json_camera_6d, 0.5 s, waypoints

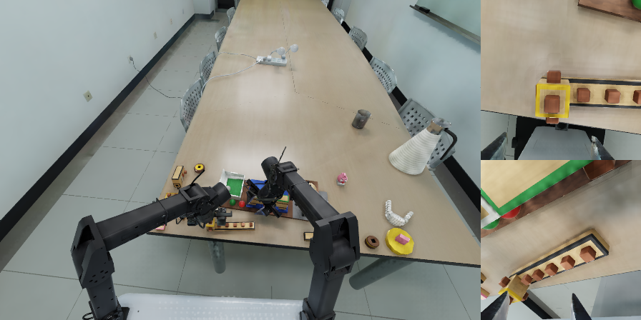R 47 183 802, -44 60 67, 65 73 -23, 42. L -115 223 771, -3 46 89, 100 0 3, 57. Camera 820, 2 -67 -74
{"right": {"position": [0.047, 0.183, 0.802], "rotation": [0.627, -0.330, 0.706, 0.645, 0.727, -0.233], "gripper": 0.042}, "left": {"position": [-0.115, 0.223, 0.771], "rotation": [-0.016, -0.885, 0.464, 0.999, -0.002, 0.032], "gripper": 0.057}}

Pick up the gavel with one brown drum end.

{"right": {"position": [0.018, 0.208, 0.795], "rotation": [0.855, 0.206, 0.476, 0.152, 0.777, -0.610], "gripper": 0.042}, "left": {"position": [-0.115, 0.223, 0.771], "rotation": [-0.016, -0.885, 0.465, 0.999, -0.002, 0.032], "gripper": 0.058}}
